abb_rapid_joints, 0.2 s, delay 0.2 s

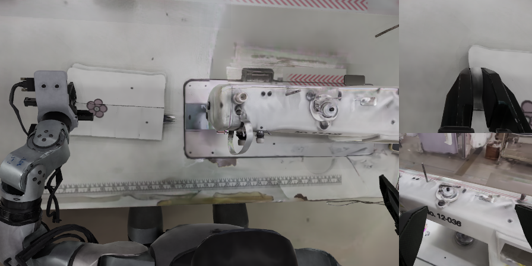R joints 26 -64 -110 -24 79 80 54, 170 -272 308, 87 40 -28, 41 -91 -3, 82. L joints -12 67 20 -18 -93 64 32, 293 279 65, 69 3 -72, 3 -100 -1, 9. Camera 207 118 752, 1 -15 -99, 5 -99 15
T_ROB_R: MoveAbsJ [25.8,-64.0,-110.3,-24.0,78.9,80.4,54.0], vmax, fine, tool0;
T_ROB_R: g_MoveTo 81.8;
T_ROB_L: MoveAbsJ [-11.7,66.8,19.9,-18.2,-92.8,63.9,32.0], vmax, fine, tool0;
T_ROB_L: g_MoveTo 9.3;

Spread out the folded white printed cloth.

T_ROB_L: MoveAbsJ [-15.2,70.9,15.2,-12.2,-104.4,69.5,38.7], vmax, fine, tool0;
T_ROB_L: g_MoveTo 0.0;
